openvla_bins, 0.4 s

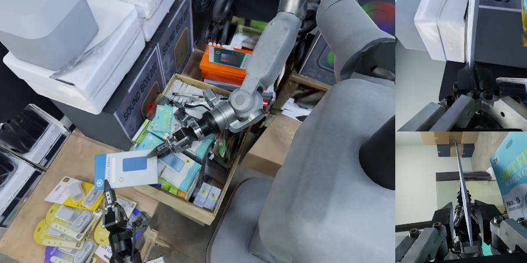R -121 67 660, -86 49 -14, 4 34 94, 27. L -234 132 647, -34 -90 29, 3 30 95, 3. Camera 955, 0 -44 -90

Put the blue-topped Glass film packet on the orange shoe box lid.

128 128 128 128 129 128 0 128 128 128 128 128 128 0
